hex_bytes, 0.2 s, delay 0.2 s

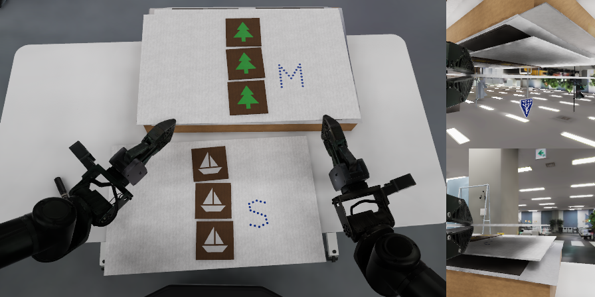R 248 731 353, -25 0 97, 0 100 0, 3. L -114 733 342, 65 1 76, 0 -100 1, 3. Camera 867, 1 93 36, 100 -1 0

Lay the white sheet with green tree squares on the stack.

86A8308D17E98127F9FFF87C7D28D77FF7F8803FFF
